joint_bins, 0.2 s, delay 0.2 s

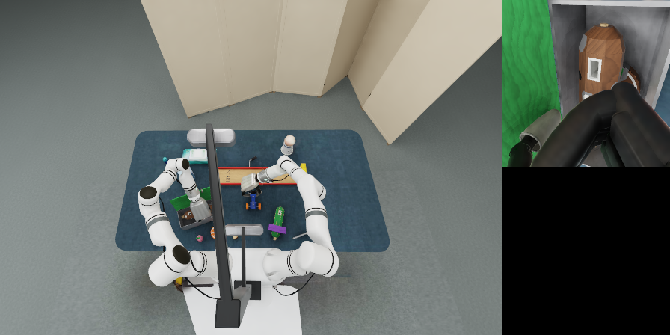R joints 77 -99 18 -32 -4 -54 -102, 357 -25 58, -53 -20 -82, 2 97 -25, 35, tips -18 94 121, -34 128 145, -32 80 87, -42 81 67, -56 83 55. L joints -59 -85 -40 -50 57 -95 154, 275 260 90, 27 34 -90, -88 -30 -38, 55, tips -2 87 128, 12 139 147, 18 80 84, 35 78 77, 50 82 63. Camera -43 -29 1260, 43 1 -90, -2 -100 -2

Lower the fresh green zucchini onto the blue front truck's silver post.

128 128 128 128 128 128 128 45 128 128 128 128 128 128 128 128 128 128 128 128 128 128 128 128 133 119 101 112 145 91 155 128 128 128 128 128 128 128 128 128 128 128 128 128 128 128
